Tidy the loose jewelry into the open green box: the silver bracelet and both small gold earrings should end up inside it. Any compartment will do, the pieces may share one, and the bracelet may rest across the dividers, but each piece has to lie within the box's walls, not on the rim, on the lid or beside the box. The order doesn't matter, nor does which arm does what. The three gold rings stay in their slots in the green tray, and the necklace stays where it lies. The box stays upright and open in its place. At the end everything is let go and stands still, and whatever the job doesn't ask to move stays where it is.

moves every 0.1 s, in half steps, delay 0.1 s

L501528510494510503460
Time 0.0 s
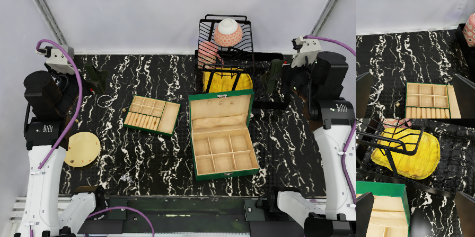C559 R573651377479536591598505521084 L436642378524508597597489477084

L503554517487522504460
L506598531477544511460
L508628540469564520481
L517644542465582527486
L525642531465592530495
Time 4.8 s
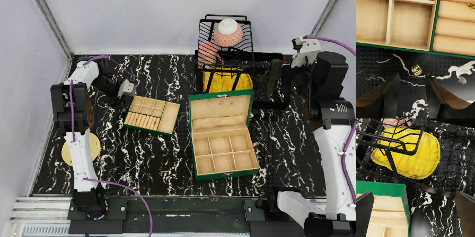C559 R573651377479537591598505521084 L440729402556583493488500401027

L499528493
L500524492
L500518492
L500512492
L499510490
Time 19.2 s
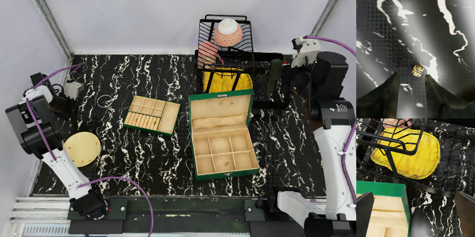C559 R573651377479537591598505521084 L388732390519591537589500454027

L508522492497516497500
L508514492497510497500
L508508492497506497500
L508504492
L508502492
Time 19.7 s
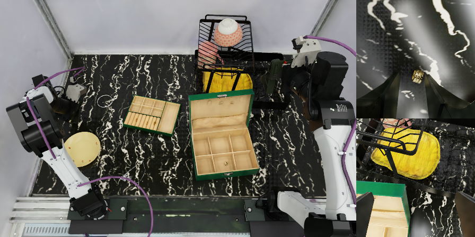C559 R573651377479537591598505521084 L388734390521591535586500448027

L508502492
L508504492
L508504492
L506504492
L506502492
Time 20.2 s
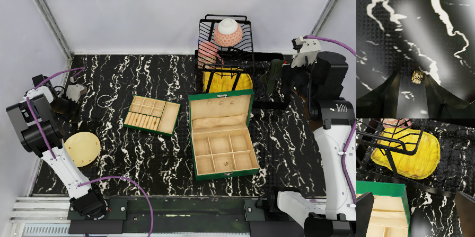C559 R573651377479537591598505521084 L388734390522591535585500448027

L506504492
L504504493
L503502494
L503502497
hold
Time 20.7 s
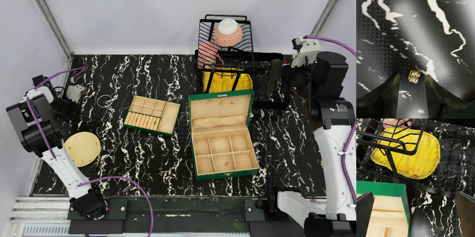C559 R573651377479537591598505521084 L389734389523591534585498448027

hold
hold
L500500500500500500473
L500500500500500500473
L500500500500500500483
L500500500500500500494
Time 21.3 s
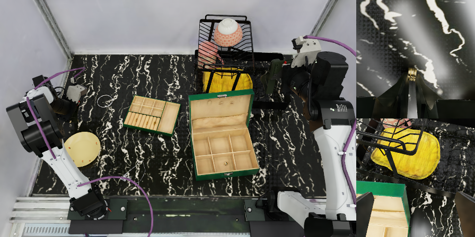C559 R573651377479537591598505521084 L389734389523591534585498448007

L500500500500500500494
L500500500500500500494
L500484500
L500468500
L500442500
L496416507
L493406513507500504494
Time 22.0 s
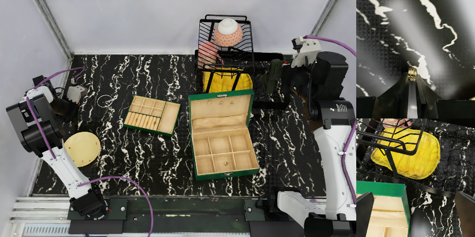C559 R573651377479537591598505521084 L390733387525592530585494448007

L493404513510500504494
L496426507508500503494
L497448506506500503494
L497464506506500503494
L494468508507500504494
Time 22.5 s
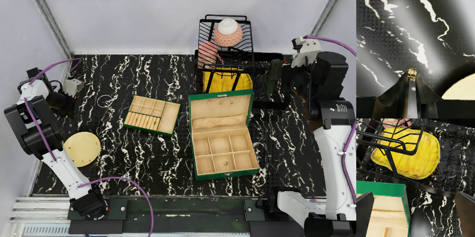C559 R573651377479537591598505521084 L390725387525592531585495448007

L493468513508500506494
L493468513508500506494
L493468513508500506494
L493474510507500504494
L496486507
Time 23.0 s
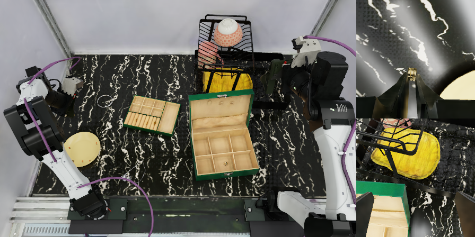C559 R573651377479537591598505521084 L389721389523591534585498448007

hold
L500506497
L500506497
L500506497
L499506499
L500506500
L499506499
L499506499
L500506500
L499506499
L524502490500502500494
L551498480497506500494
L593492460497512500494
L622474452500518503494
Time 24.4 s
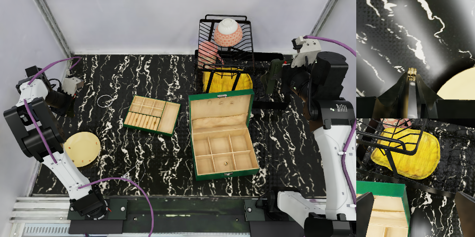C559 R573651377479537591598505521084 L394722386525592531584496445007

L643462442503522506494
L643458439504522507494
L644466432501522507494
L643474428497524506494
L643478425496524507494
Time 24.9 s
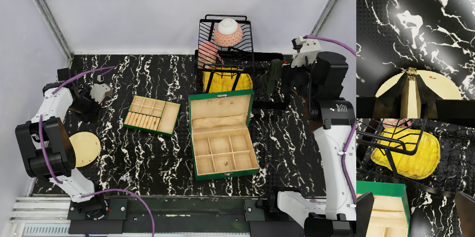C559 R573651377479537591598505521084 L425714374530592527569499428007

L641480421493524507494
L641482418492524508494
L640482419492524508494
L640486422490524510494
L637488425492522511494
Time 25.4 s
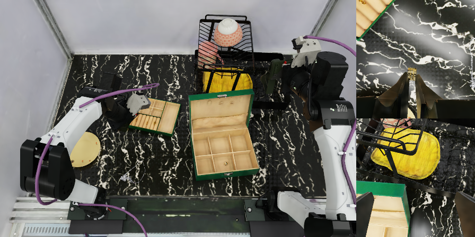C559 R573651377479537591598505521084 L456709360533593516546499411007

L640484436496522510494
L643482448497522508494
L646488453499520510494
L646494456497520511494
L648498459500522511494
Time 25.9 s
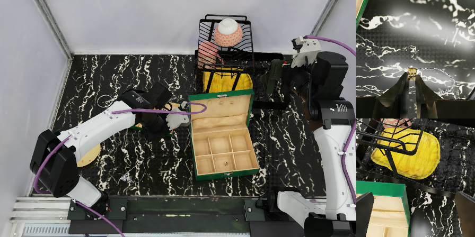C559 R573651377479537591598505521084 L487705347532595506522498402007

L648500462500522511494
L648508465501520510494
L647512466501520510494
L637524470501518510494
L626530473501516510494
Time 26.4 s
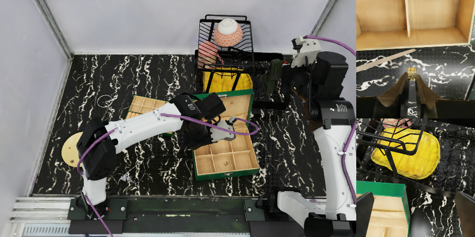C559 R573651377479537591598505521084 L520706340530595499501499400007

L606546479501514510494
L592556482501512510494
L564572487501510510494
L542582492503508508494
L518582496504504507494
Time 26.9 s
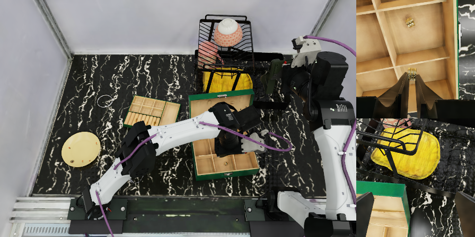C559 R573651377479537591598505521084 L538717336525597494491497400006

L513578501506502503494
L510572504507502499494
L513570504507502499494
L514560506506502497494
L516548504507502496494
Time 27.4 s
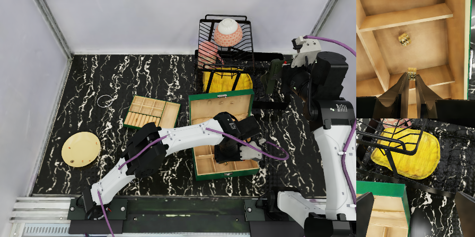C559 R573651377479537591598505521084 L539728336523597494491496401006

L511536503506502497494
L508526503507502499494
L508518503507502499494
L507516501
L504518501
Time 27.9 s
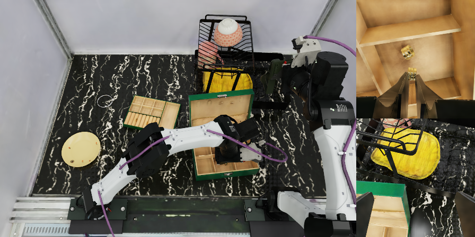C559 R573651377479537591598505521084 L540731336525597495491497400006

L503518500
L501516499
L500512500
L501506501
hold
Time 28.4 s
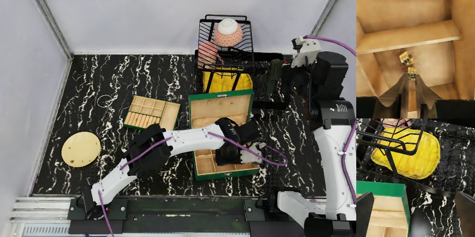C559 R573651377479537591598505521084 L540733336524597497489499401006

hold
hold
hold
L500498500499500499515
L500498500499500499515
L500498500499500499514
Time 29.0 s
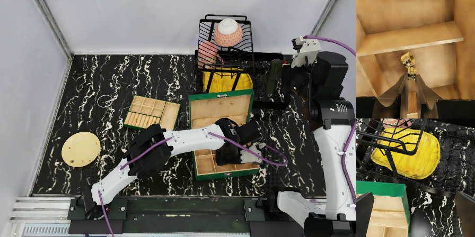C559 R573651377479537591598505521084 L540733336524597497490500401019

hold
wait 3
L500472497
L500446497
L497406497
L499372499499498499500
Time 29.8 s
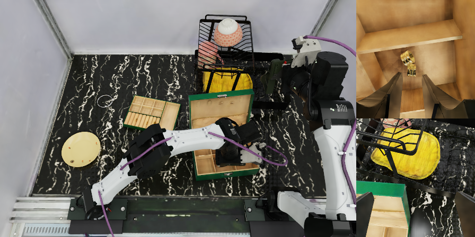C559 R573651377479537591598505521084 L540730336524597497489500401021

L470368490499496499500
L439380482497492500500
L383408482496486501500
L354418493496482499500
L339434520499476493500
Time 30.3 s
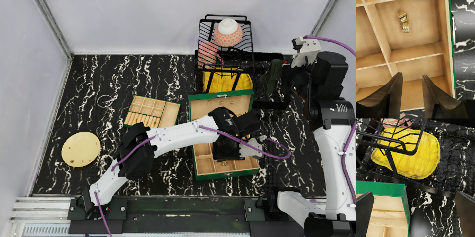C559 R573651377479537591598505521084 L528713333522597497491499400021

L349442549500470486500
L359460571503470483500
L364474579503472483500
L367486585503476483500
L370488588504478482500
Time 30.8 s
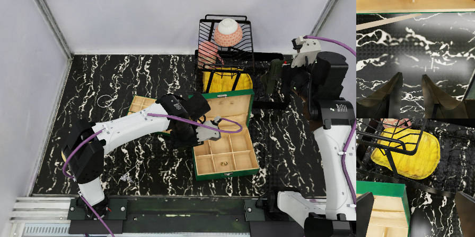C559 R573651377479537591598505521084 L496708345527596501513498401021

L376490593506480483500
L380492598507482484500
L383498600507484484500
L381502602506486486500
L383504603506486486500
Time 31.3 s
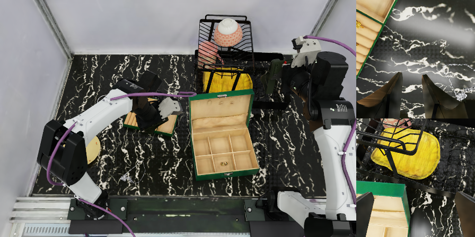C559 R573651377479537591598505521084 L468708365532594509532498405021

L385510606504488487500
L391516615504490487500
L393514619507492487500
L394514615508494489500
L394516612507498490500
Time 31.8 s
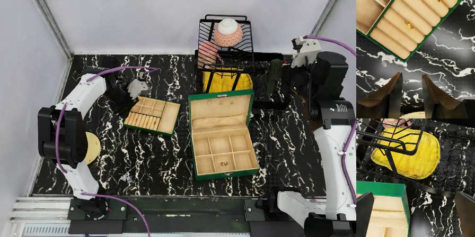C559 R573651377479537591598505521084 L443713386535593515545498411021

L404518599504502493500
L412522585503506494500
L429522557500506494500
L441518540497506494500
L455512525496506493500
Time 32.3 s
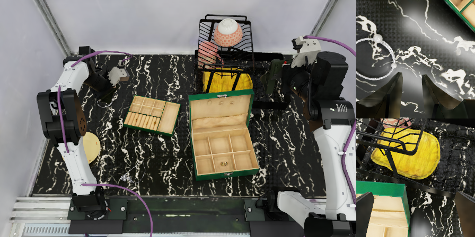C559 R573651377479537591598505521084 L425719404535592519546501411021

L465508518496504493500
L482504504496504493500
L494500494494502494500
L501494493496502493500
L503494494497500494500
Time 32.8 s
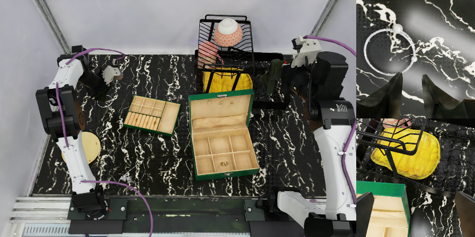C559 R573651377479537591598505521084 L420721407536592518544500410021

L503494494497500494500
L503494494497500494500
L501494496497500494500
L500496497
hold
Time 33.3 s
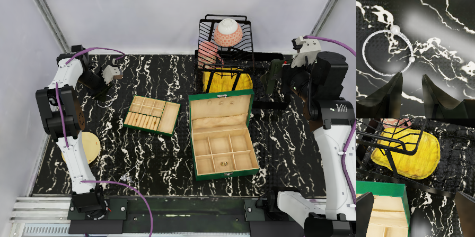C559 R573651377479537591598505521084 L421720407538591517543499410021

L500502497
hold
hold
hold
hold
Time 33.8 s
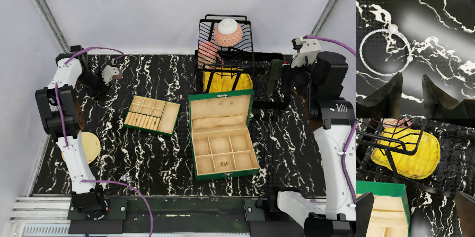C559 R573651377479537591598505521084 L421721406539591516544498410021

hold
L503524506501494501506
L504542507501488501506
L506558508500484500505
L506550506499486501500
L504542510501486501500
L503536508503486503500
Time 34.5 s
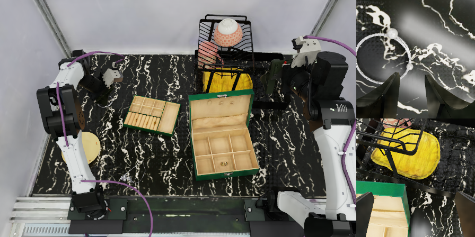C559 R573651377479537591598505521084 L421727407538591518548497412027

L501536504501486504500
L501534504500488503500
L500530506501488504500
L499530504501488504500
L500532500499488504500
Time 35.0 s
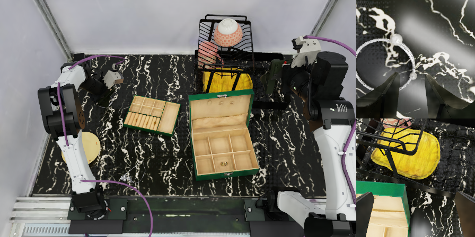C559 R573651377479537591598505521084 L421732407538590521552498415027

L499532501499488504500
L499526501500490506500
L499522499499492504500
L499516499497494506500
L499512499500494506500
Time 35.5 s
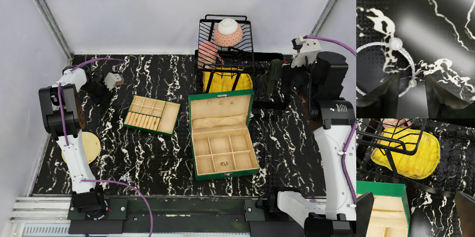C559 R573651377479537591598505521084 L421734408538590522554497416027

L499512499500496506500
L497510500500496506500
L499508499499496504500
L499508499500498506500
L499508499
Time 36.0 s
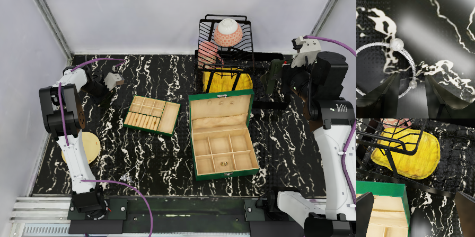C559 R573651377479537591598505521084 L421734408537590522556497417027

L499508499
L499508499
L497508497
L497508497
L499508499
L499508499
L499508499500500503473
L499508499500500503473
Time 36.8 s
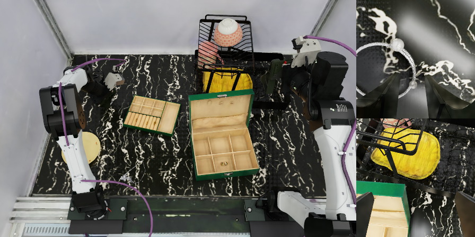C559 R573651377479537591598505521084 L420735408535591523556499417017

L500508494499500501483
L501502490496500501494
L501502490496500501494
L501502490496500501494
L501486490
L501470490
L501444490
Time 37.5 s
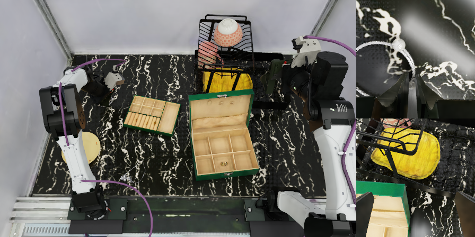C559 R573651377479537591598505521084 L420735409535591524556500417007

L500418492
L500408497
L500404503
L501422499
L501438499
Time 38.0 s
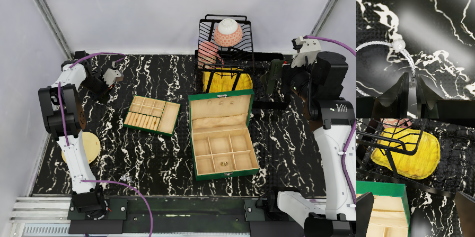C559 R573651377479537591598505521084 L420727408535592520556497417007

L501450499
L500454503507500499494
L501452507508500500494
L501452507508500500494
L500456508508500500494
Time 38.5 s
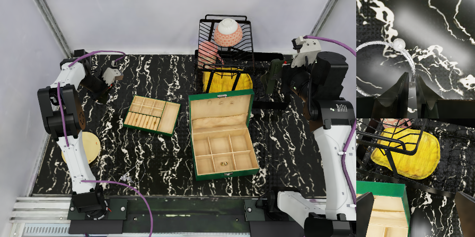C559 R573651377479537591598505521084 L420725407535592519556496417007

L501468507507500499494
L501486501
L501504499
L501510499
L503510500
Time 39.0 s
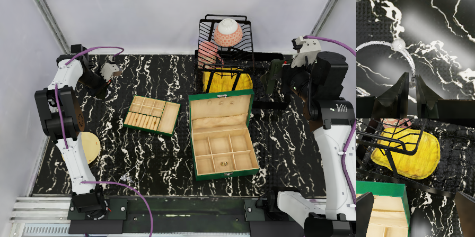C559 R573651377479537591598505521084 L420720408534591522556499417007

L503508500
L503508500
L503508500
L503508500
L503508500
L501508501
L501508501
L500508500
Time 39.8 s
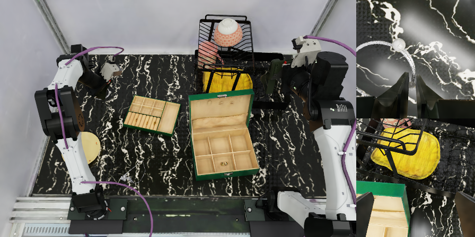C559 R573651377479537591598505521084 L421720408535591522556499417007

L500508500
L500506500
hold
hold
hold
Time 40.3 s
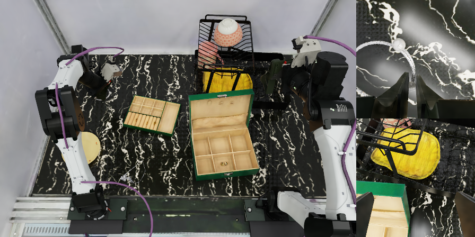C559 R573651377479537591598505521084 L421721407535591522556498417007

hold
L523496486
L545488469
L581476436
L607448418
L619422410513498504494
L619416410516496504494
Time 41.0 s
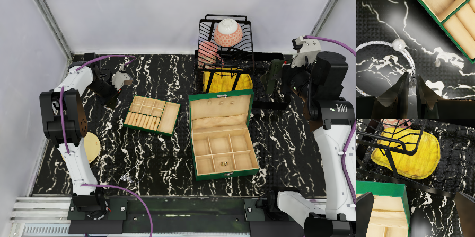C559 R573651377479537591598505521084 L437720394538591516553493416007

L615426405511492506494
L610440401508490506494
L610444398506486506494
L610444398506486506494
L613440407506484506494
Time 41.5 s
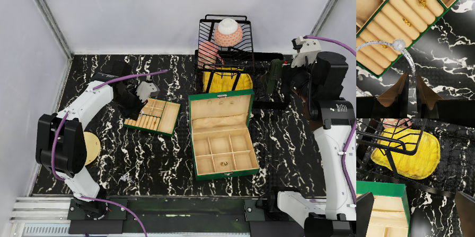C559 R573651377479537591598505521084 L464709372538591517550496413007

L613440409506482506494
L615444411503480506494
L616442418504480507494
L623436431507478504494
L629440436507478504494
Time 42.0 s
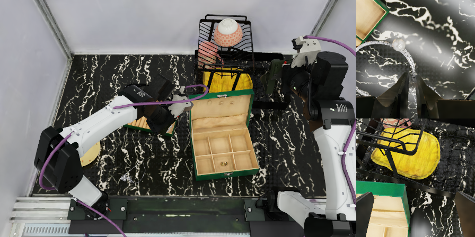C559 R573651377479537591598505521084 L493699352538591517548496412007

L632464445504478507494
L633480449503480508494
L626504462506480508494
L622518472507480507494
L596548486508482506494
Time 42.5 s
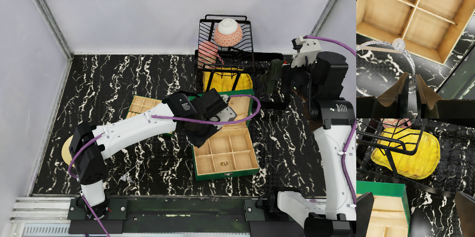C559 R573651377479537591598505521084 L523696339537592516549495413007

L578568499507484504494
L548582508510486501494
L541582518511488497494
L528576523514490494494
L523572523514492494494
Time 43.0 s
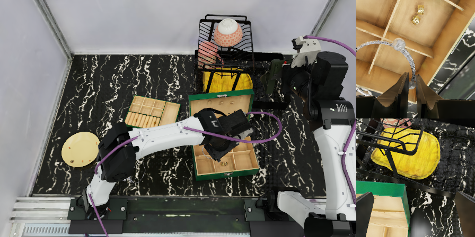C559 R573651377479537591598505521084 L533713335532594515553496415007

L517562523514492494494
L517552523514494494494
L516538521514494494494
L514528523514494494494
L510516521514496494494
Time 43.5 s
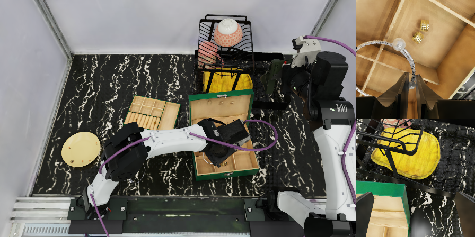C559 R573651377479537591598505521084 L534725335532593516554496416007

L508506520513496496494
L504500518511496497494
L503498517510496499494
L500500517511496500494
L499500516511496500494
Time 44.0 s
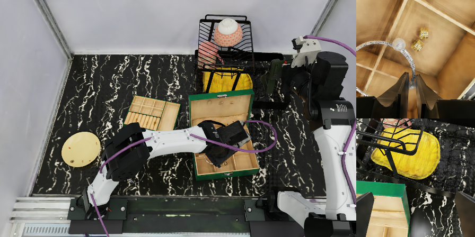C559 R573651377479537591598505521084 L535726336534592517554496416007

L499500516510496501494
L499498510507496501494
L500496506
L503496503
L501496501
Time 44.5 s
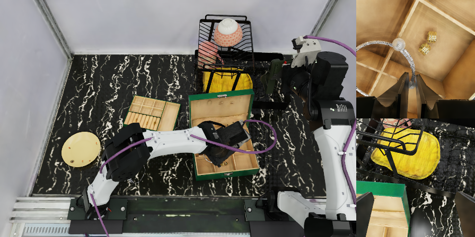C559 R573651377479537591598505521084 L535726338533592522555500417007

L503496500
L503496500
hold
hold
L503496500
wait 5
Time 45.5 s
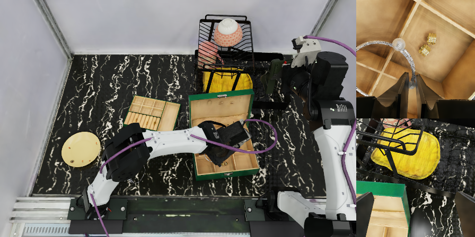C559 R573651377479537591598505521084 L535725338533592522556500417007

hold
L499502499500502500521
L499502499500502500521
L499502499500502500518
hold
hold
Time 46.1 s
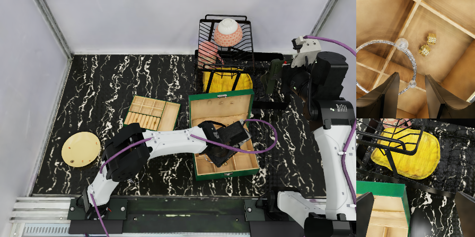C559 R573651377479537591598505521084 L535725338533592522556500417027

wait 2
L497474497
L496448499
L497412494
L500378492
L499372482
L490378473
